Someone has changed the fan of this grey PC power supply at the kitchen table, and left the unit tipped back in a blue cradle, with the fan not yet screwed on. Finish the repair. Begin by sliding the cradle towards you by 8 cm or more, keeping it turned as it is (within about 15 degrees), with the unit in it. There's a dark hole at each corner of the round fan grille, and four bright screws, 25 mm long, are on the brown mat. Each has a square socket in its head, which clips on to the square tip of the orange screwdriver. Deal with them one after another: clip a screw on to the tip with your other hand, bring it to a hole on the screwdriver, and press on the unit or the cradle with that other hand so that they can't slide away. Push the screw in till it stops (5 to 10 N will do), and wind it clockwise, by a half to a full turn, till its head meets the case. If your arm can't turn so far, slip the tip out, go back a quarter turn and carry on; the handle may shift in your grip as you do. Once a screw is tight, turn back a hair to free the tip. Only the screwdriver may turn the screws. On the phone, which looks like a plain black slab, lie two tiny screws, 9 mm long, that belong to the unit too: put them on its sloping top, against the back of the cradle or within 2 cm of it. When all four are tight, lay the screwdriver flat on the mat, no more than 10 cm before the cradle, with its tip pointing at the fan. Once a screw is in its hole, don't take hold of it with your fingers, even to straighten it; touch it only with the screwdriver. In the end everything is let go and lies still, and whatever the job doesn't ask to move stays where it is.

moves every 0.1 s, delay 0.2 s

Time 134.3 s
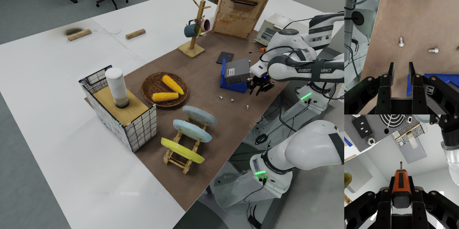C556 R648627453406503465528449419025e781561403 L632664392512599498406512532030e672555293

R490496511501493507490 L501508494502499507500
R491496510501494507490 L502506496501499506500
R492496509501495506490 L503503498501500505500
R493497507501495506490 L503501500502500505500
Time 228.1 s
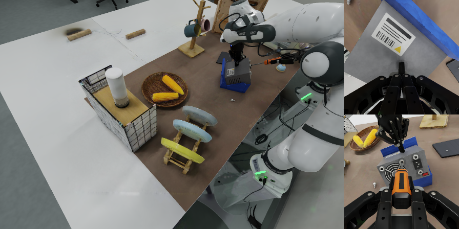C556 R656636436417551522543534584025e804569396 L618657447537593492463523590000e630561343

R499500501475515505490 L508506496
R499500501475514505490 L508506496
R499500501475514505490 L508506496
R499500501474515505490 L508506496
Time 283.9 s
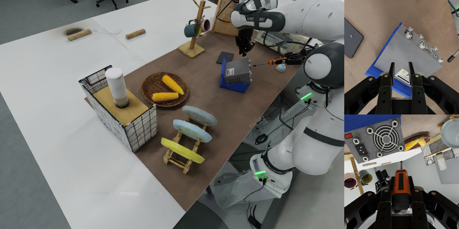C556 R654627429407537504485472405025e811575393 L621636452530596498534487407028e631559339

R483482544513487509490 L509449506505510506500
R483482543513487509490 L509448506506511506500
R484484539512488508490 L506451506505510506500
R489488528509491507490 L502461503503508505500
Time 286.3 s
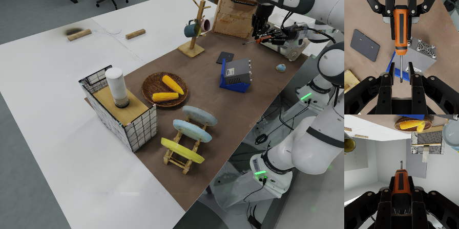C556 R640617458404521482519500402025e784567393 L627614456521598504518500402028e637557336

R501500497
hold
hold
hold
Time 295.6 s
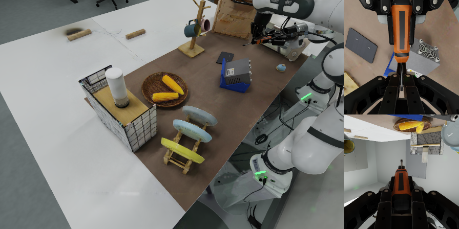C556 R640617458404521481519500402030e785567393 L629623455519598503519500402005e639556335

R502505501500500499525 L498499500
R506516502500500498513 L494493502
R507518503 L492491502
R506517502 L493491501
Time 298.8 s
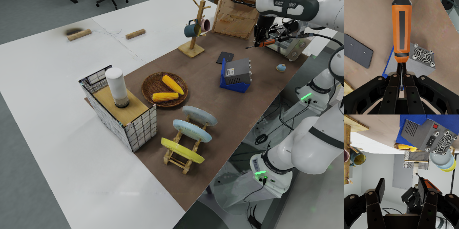C556 R661629485413537468537508408058e779555414 L636626450520598501514498401005e644554332

R484523527508491489482 L528525466503509509495
R483523525509491488500 L527525466503509509495
R482522523510492488500 L526525467503509508495
R481523521511492488500 L526528468503510508495
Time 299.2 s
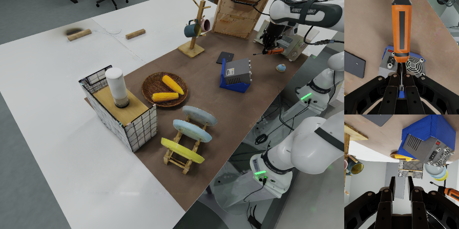C556 R658635491420547463547510412025e774551428 L647631441515599499505499400005e656552324

R480523520511492487500 L525530469503510509495
R481520518510493487500 L521529473503509508495
R479520518510493486500 L517535476504509508495
R478520519511494485500 L514540479504510508495
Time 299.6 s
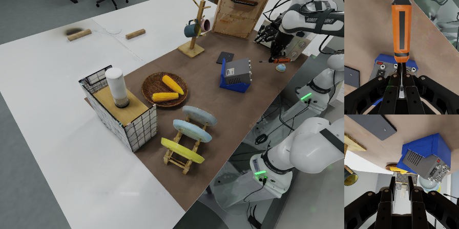C556 R655643494430560462556514418024e770550438 L657637432510599498496499400005e665552316

R480517518510495487500 L510538484503509507495
R479517517510496488500 L506543488503508506495
R479517517510496488500 L502546493503508506495
R479516517509496488500 L500547496503508506495
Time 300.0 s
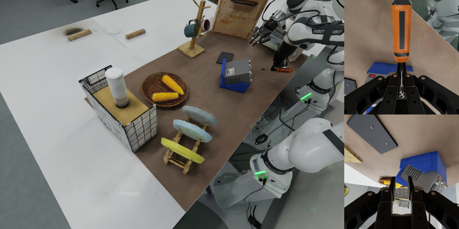C556 R651649497442573464564515425024e767551447 L662647427505600499488500401005e670553311

R477516516510495488500 L498550498502509505495
R475517517510495488500 L497552500501509505495
R475516515510496489500 L496550502501509505495
R471519515511495488500 L494551504501508504495
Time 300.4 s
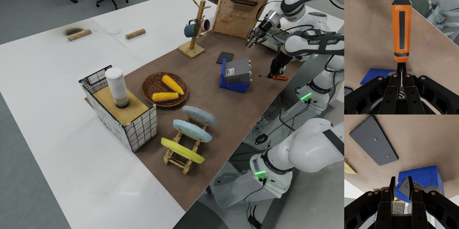C556 R648655500455584469572513432024e765552456 L662660425501600500482501402005e670553312

R469522515513494487500 L492552506501507503495
R473516513510497490500 L494540506501505503495
R471518515510496490500 L493538507501503502495
R471521518512495488500 L492537508
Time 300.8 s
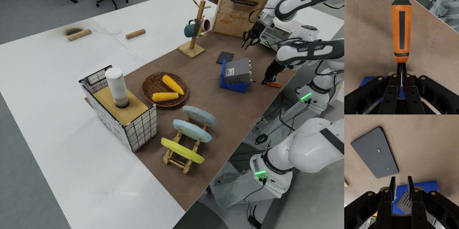C556 R643662503469592476579510439024e760555466 L660673425498600500476500403005e666553318

R476515516510497490500 L494529508
R475516513510497489500 L499523506
R477515513510496489500 L503516506
R478514514511496489500 L504511505
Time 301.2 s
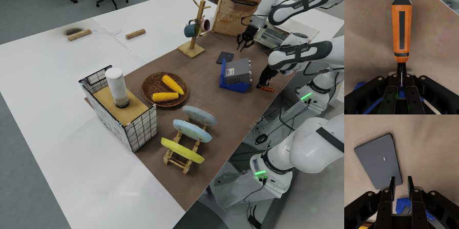C556 R638669506482597485584507446024e753561474 L657681425497600500475499403005e659553324

R481508512508498492500 L504508505
R482507511507499493500 L504507504
R484505512507499494500 L503507504
R485504512507499494500 L503507504
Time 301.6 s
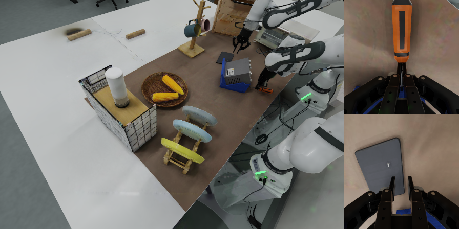C556 R635673507490599490587504451024e748564478 L657682426498600500475499403005e657553326

R485504510507500494500 L503507504
R485504510507500494500 L503507503
R485504509508500495500 L503507503
R485504509508499495500 L503508503
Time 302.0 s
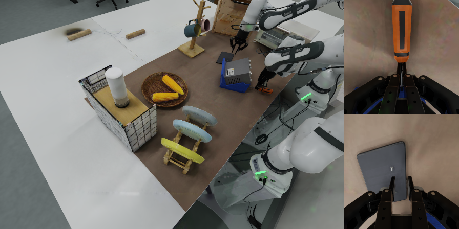C556 R633675509496600493588501453024e744567479 L657683426497600500475499403005e657553326

R487502508506500496500 L503507503
R489499508505501498500 L503506503
R491497508504502499500 L503506503
R492495508504502499500 L503505503
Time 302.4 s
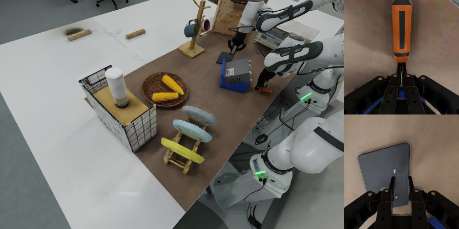C556 R632677509500600496590499456024e741570480 L657684426498600500475499403005e656553327

R493495507504502499500 L503505503
R493495506504502499500 L503504502501501501521
R493496504504502500500 L502503502501500500521
R495498502 L500501501501500500521
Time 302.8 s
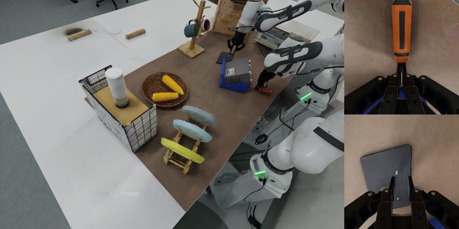C556 R631677510500600498589499455024e740570480 L658684426497600501475500403005e656553327

R498499501 L499501501500500500509
hold
hold
hold
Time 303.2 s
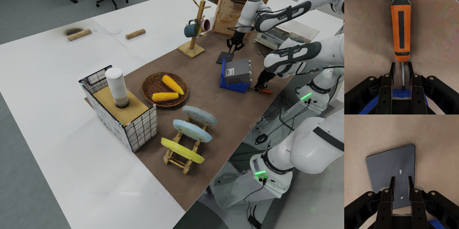C556 R630676511500600500589500454024e739571479 L658685427496600502475501403026e655553328

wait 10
R500510499499499500500 L500484499
R500520499500498500500 L499469498
R499524500 L498462496
R499522500 L493453491500502501519
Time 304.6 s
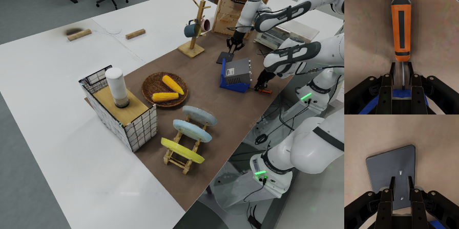C556 R630678511501600500589499454024e738571480 L658682427498600501476500403026e658553326

R498516501 L489449486501502501519
R498510502 L489451484501502501518
R499506502 L486451479501503501505
R499505502 L485452476501503501500
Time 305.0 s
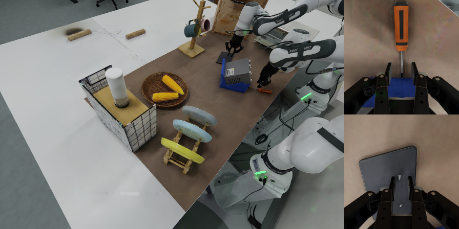C556 R630683511501600499589499455024e737573481 L656672426497600501477500403045e664553319

R499506502 L485454474501503500500
R499507501 L484455472
R499508501 L483456470501503499500
R499508501 L483457469501503499500
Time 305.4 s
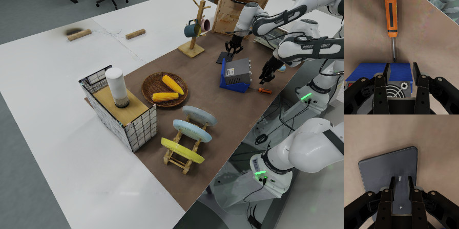C556 R630683511501600499589499455024e737573481 L650659421496600500477499403045e672554309

R499507501 L489469475501503499500
R499506501501499501476 L490470476502503498500
R499506501501499501476 L490469474502503498500
R499506501501499500478 L487465471501503497500
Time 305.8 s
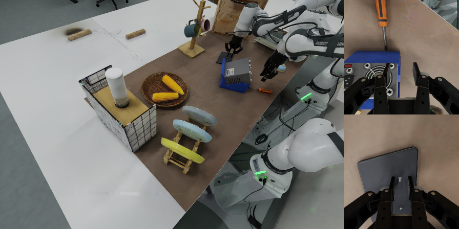C556 R630684511501600499589499455022e737573481 L644649414494600500477499403045e677555301

R501506501500499500494 L491472477502503497500
R501503500 L491471477502504498500
R501503500 L491469476502504498500
R501503500 L489464473501504498500
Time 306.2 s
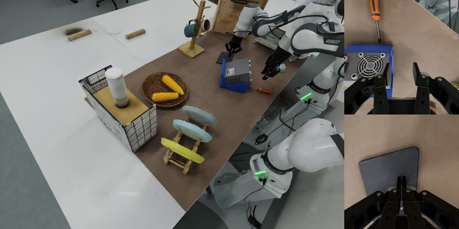C556 R629684511500600500589500455004e737573481 L639640408495600500478499402045e680557295

R501503500 L492470479501504498500
R501503500 L490468479501504499500
R501503500 L488467478501505499500
R501503500 L485463475500505499500e500505483
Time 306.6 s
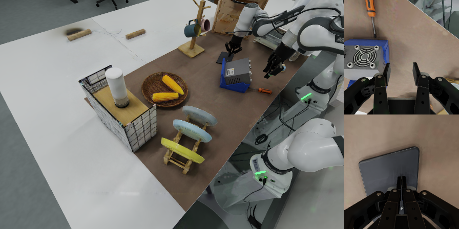C556 R629684511500600500589500455004e737573481 L635632402496600501479500402045e683559291

R501503500 L489470480501505499500e498503486
R501489499 L485463476501505498500
R501475498 L482456471500505498500
R497465488 L486463476500505498500
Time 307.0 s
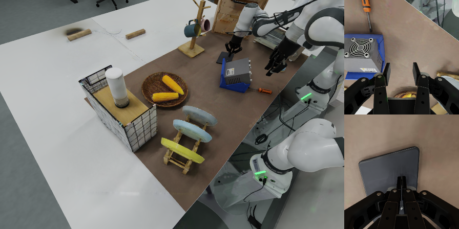C556 R629684511500600500589500455004e737573481 L629622396495600501479500402045e683560287

R493455478 L493475485501505498500
R495459477 L500488494501505499500
R493462468 L503496497500505499500
R492466462 L503498498500505499500
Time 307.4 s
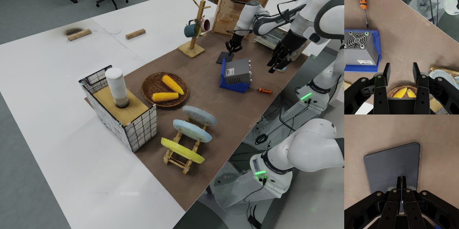C556 R627677507499600501590502457004e737571478 L625614391496600502479501402045e683561285

R490469459498503499497 L503498498500505499500
R489469455498503499497 L503498498500504499500
R488468454498503499497 L502498499
R489468455498503499497 L502498499
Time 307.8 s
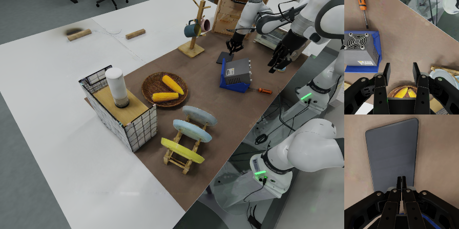C556 R624672498499600502591502458004e737569474 L625614390496600501476500403045e683561285

R489467455498504499497 L501499500
R489467454498504499497
R489468455498504499497
R488468455498503499497
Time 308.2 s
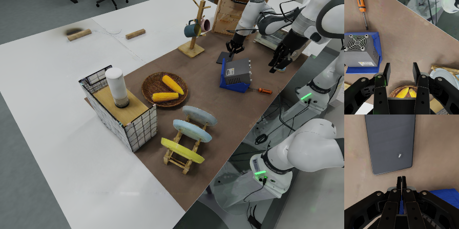C556 R619667485498600502591503458004e735568470 L625613390496600501474500403045e683561284

R488468454498503498497
R489468456498504498497
R488470454497504499497
R487472455497504499497
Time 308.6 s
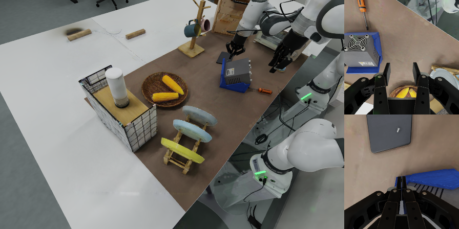C556 R615662473498600503591503458004e734568465 L625613390496600501474500403045e683561284

R487475457497503499497
R490480467497503498497
R491484472497503498497
R491487476497503498497
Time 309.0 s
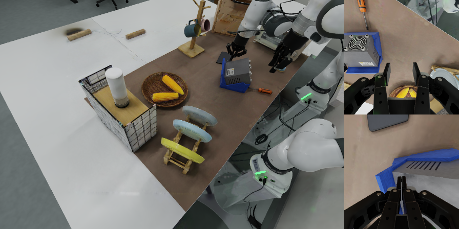C556 R611656460497600503591504458004e732569461 L626613390496600502474501403045e683561284

R491489478497503498497
R492489480497503498497
R493489482498503499497
R494488485498503499497
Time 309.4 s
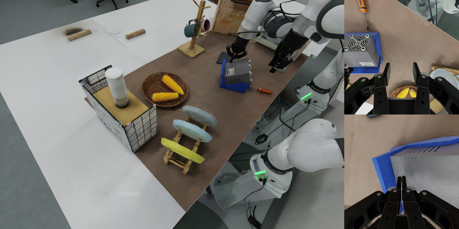C556 R609656455497600502591503458004e730569460 L626613390497600502474501403045e683561284

R495488487498503499497
R495488488498503498497
R495488489498503498497
R495489489499503498497
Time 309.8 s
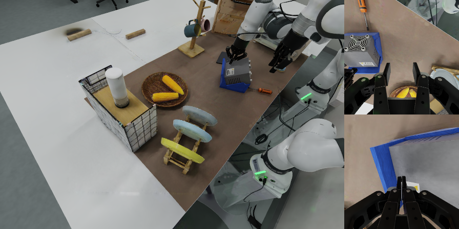C556 R608655451497600502591504458004e729570459 L626613390497600502474501403045e683561284

R496489492499503498497
R498490495499503498497
R498490498499503499497
R499490499499503499497
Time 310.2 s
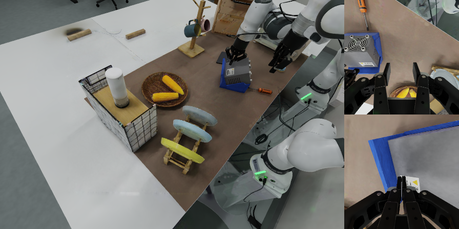C556 R607655449497600501591503458004e728571458 L626613390497600501474501403045e683561284

R499490499499503499497
R499490499499503499497
R499491499
R499493498
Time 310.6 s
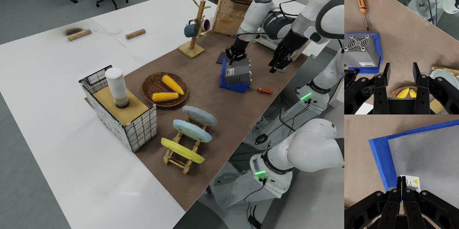C556 R607654449498600501590503457004e727571458 L626613390497600501474501403045e683561284

R499497497
R500500497
R500501498
hold
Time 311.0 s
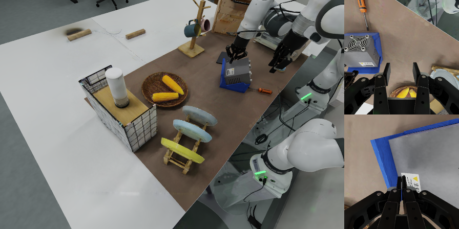C556 R606652448498600501589502455004e727572458 L626613390497600501474501403045e683561284

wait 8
R501506501
R501512501
R501518501
R501523501
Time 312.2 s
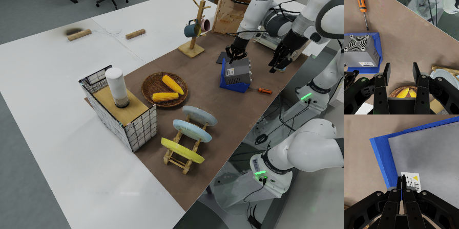C556 R606653448499600500589501455004e727572459 L626613390497600501474501403045e683561284

R499522501
R498519502
R498513502
R498508503
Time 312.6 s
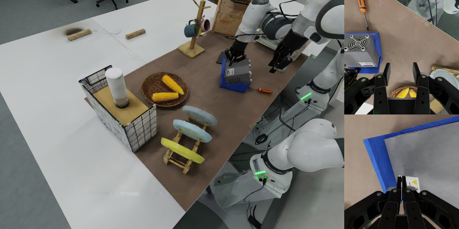C556 R607658448500600499590499455004e726573459 L626613390497600501474501403045e683561284

R498506503
R497505503
R498505503502500502516
R499504503502500502516
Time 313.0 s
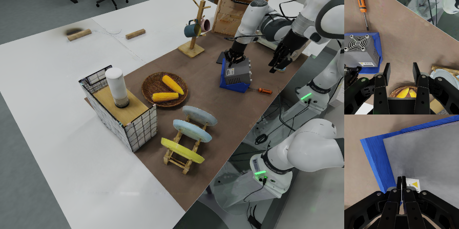C556 R607659448500600499590500456004e726573459 L626613390497600501474501403045e683561284

R500502503502500501516
hold
R501498501
R501497500
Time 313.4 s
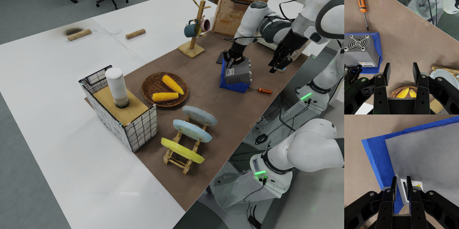C556 R606661448499600500590501456020e726573460 L626613390497600501474501403045e683561284

R501497500
R501498499
hold
hold
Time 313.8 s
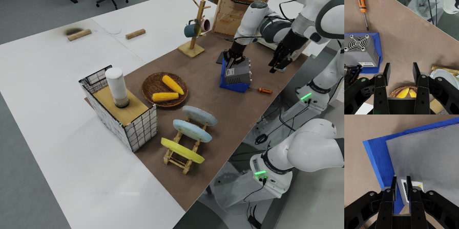C556 R606660449498600501590502456020e726573459 L626613390497600501474501403045e683561284

hold
R501485501
R502468502
R506469513499503499505
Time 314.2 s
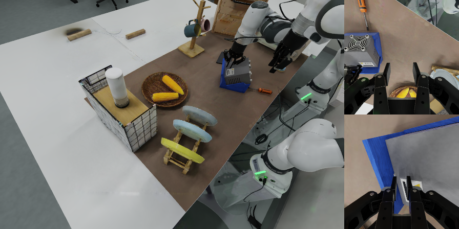C556 R606660448498600501590502456020e726572459 L626613390497600501474501403045e683561284

R510474524498505499505
R514489534497507498500
R517501541496507498500
R519509542496507497500
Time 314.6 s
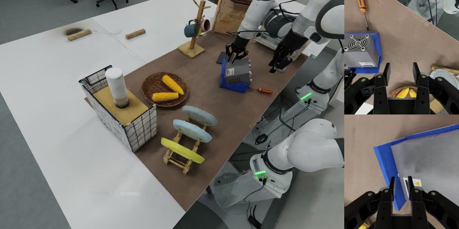C556 R607651455497600504588505452025e729570459 L626613390497600501474501403045e683561284

R519509541496507498500
R518506539496506499500
R517503538496506500500
R517506537496506500500
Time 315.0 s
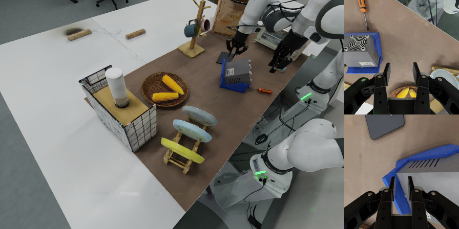C556 R613654471500600504582502443025e732568462 L626613390497600502474501403045e683561284

R516511537496506500500
R514513531496504501500
R512522526495504501500
R511529522495504501500
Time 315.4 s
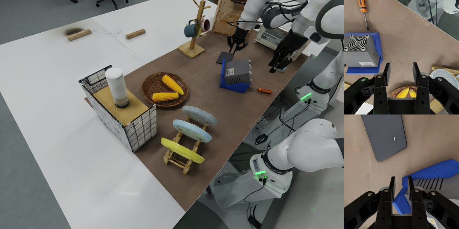C556 R617656483500600504577502436025e734567465 L626613390497600502474501403045e683561284

R509532519496504500500
R506524511496503500500
R502523507496503501500
R499522504495503501500
